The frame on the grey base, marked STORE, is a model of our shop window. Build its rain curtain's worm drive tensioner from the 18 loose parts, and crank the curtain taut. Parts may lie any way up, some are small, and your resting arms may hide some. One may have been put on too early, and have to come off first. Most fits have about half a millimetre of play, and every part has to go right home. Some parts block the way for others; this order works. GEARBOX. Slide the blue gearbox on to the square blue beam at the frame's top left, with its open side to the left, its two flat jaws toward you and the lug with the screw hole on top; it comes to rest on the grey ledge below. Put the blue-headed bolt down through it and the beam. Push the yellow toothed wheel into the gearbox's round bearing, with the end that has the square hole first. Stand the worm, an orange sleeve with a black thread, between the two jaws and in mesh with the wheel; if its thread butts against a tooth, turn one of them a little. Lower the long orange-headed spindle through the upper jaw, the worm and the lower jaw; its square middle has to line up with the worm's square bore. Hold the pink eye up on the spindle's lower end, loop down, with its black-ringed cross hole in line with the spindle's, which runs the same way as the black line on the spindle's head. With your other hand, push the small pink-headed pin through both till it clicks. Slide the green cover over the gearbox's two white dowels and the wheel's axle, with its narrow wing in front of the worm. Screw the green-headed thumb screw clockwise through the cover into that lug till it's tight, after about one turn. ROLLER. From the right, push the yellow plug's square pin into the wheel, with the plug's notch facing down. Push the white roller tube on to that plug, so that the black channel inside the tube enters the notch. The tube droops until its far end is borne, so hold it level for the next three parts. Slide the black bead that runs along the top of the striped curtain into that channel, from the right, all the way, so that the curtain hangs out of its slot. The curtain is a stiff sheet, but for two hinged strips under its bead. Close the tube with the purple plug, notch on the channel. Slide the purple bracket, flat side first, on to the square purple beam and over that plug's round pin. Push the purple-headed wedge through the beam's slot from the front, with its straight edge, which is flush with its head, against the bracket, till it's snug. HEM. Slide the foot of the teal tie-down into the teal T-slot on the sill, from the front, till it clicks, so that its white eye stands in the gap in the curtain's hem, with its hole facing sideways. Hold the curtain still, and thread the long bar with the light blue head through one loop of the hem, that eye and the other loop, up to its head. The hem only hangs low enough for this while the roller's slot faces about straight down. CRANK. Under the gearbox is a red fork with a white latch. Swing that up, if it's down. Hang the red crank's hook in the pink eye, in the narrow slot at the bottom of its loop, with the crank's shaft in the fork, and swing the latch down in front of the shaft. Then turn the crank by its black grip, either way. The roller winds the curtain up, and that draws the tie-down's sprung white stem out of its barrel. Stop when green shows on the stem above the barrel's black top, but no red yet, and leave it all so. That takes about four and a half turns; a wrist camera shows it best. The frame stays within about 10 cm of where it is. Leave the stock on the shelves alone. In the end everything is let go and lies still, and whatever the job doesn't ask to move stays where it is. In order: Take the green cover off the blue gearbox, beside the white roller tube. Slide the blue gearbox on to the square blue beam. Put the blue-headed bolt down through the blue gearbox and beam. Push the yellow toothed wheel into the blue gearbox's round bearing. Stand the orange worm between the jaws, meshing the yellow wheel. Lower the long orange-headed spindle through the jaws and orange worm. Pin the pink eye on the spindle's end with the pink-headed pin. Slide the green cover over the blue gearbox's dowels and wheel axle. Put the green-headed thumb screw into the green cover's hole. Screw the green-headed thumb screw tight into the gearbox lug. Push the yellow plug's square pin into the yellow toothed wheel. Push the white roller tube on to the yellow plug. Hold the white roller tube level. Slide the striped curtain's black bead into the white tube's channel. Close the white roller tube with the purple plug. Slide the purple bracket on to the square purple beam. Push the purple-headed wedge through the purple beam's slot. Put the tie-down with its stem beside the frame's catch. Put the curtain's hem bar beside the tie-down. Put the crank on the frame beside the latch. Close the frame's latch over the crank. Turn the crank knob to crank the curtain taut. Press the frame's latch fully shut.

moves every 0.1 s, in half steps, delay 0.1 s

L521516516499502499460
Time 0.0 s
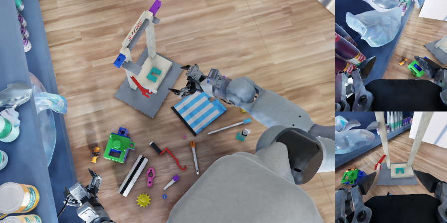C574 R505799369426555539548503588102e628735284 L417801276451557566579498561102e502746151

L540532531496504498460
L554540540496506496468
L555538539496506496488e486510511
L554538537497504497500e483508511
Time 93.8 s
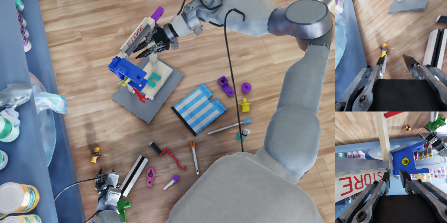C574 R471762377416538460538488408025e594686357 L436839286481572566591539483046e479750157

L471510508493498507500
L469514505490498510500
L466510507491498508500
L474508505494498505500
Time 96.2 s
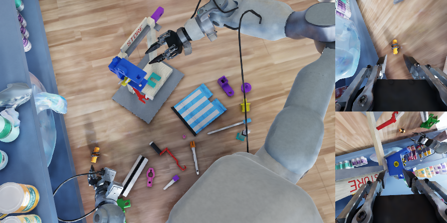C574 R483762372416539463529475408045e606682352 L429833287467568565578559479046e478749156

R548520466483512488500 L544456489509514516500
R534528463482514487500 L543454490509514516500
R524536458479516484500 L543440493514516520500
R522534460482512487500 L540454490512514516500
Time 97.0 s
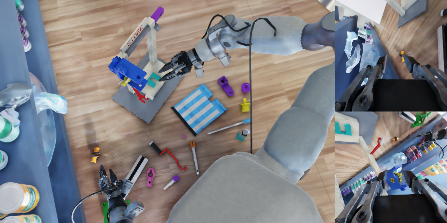C574 R492776360417548470503450413045e614681348 L443813284466546582555581477046e481739141

R496550460482516484500 L544444491514516520500
R494546459485512487500 L543454490512514516500
R489546459485514487500 L540454490512514516500
R483554458484518483500 L546444490514516520500
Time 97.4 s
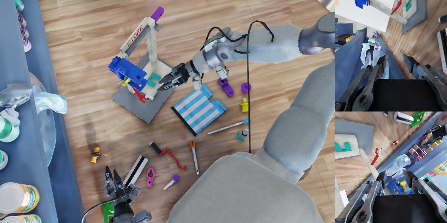C574 R491785354419553475487442420045e612683349 L449802282468533589541589481046e480733136

R484546457483512485500 L540454490509512516500
R480544458485512487500e484528507 L540456490511512514500
R474552464485518484500e479534506 L541446491512514519500
R473546460485514487500 L540454490509514516500
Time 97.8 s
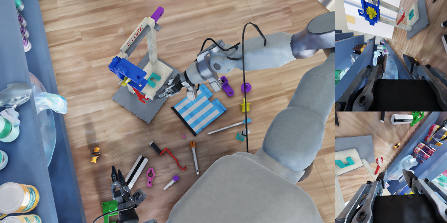C574 R486795347422559478471436429045e608687351 L456792281473522594526596485046e478729132

R470544459485514487500 L540452490512514516500
R467550465485518484500 L541446489512516519500
R467544462488514487500 L540454490509514516500
R466542464488514487500 L538450491512512516500
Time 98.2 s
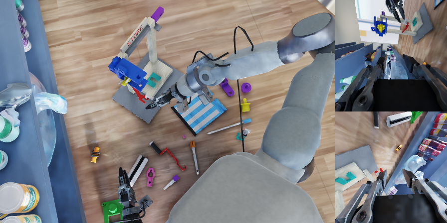C574 R480805340426565480457433440045e601693353 L463782279480511597512599491046e476724130

R461546468486518485500 L540446490514514517500
R460542466488516487500 L537454490511514517500
R460542469488516487500 L537452490511514517500
R458544470486518485500 L540446490514514517500
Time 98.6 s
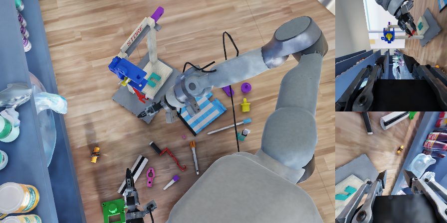C574 R473813334431570483443433453045e591700355 L470772278489500599498600500046e472720128

R458540470488516487500 L537450490512514516500
R457540472488516487500e455548493 L521474494505508509500
R453542473486520485500e451552489 L510492496
R453538473488518487500 L506498497
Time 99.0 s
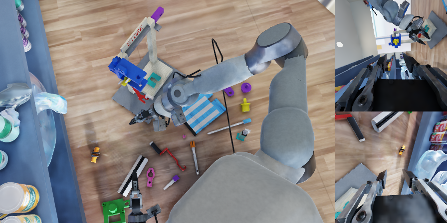C574 R464822328436575484431435468045e581709354 L474765277495494600490599505046e470718127

R453536473488518487500 L504498499
R450538476486520485500 L504498499
R451534474489516488500 L504498499
R450532479489518488500
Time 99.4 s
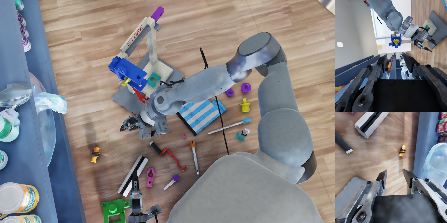C574 R454829322441580485422439482045e569717352 L474765277495494600490599505046e470718127

R448536477488522484500
R450530476488518487500
R448528477489518488500
R452532484488520487500
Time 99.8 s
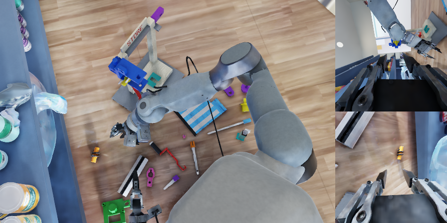C574 R444835317448584485415447499045e557724347 L474765276495494600491599505046e470718127

R450526479489516488500
R470516495493510493500
R477512496495510494500e481520480
R480514497495510494500e479522478
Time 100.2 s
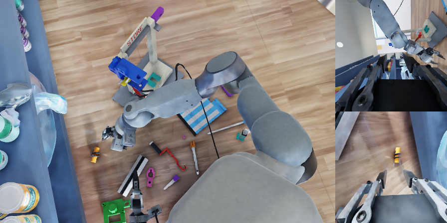C574 R437839314452586485413452509045e549728342 L474765276495494600491599505046e470718127

R475512485495510494500
R482510492495508494500
R485508495496506496500
R487508498497506497500
